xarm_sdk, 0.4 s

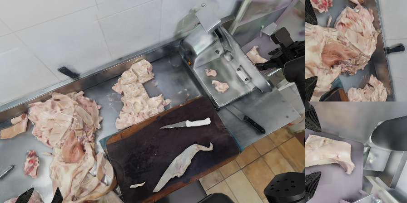R 469 -689 217, 50 -17 -85, 17 -94 29, 78. L 376 424 179, 75 -35 -57, -42 -91 2, 95. Camera 227 33 964, 34 -16 -93, -43 -90 0
right.set_servo_cartesian([468.8, -688.7, 217.0, 161.4, -26.3, 18.9])
right.set_gripper_position(700)
left.set_servo_cartesian([375.5, 424.1, 178.7, 178.3, -55.4, -23.2])
left.set_gripper_position(850)

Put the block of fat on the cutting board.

right.set_servo_cartesian([472.4, -690.1, 208.4, 160.6, -25.6, 19.1])
right.set_gripper_position(703)
